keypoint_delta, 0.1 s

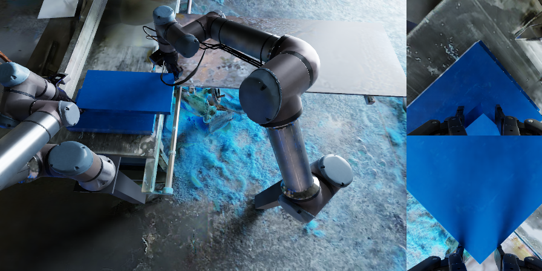R -128 792 679, 0 100 0, -68 0 73, 42. L -538 793 491, 9 97 23, -71 -10 69, 45. Camera 906, 2 91 41, 100 -2 0

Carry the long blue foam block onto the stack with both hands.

R443505451482501515512500483 L449506454520502484485497518
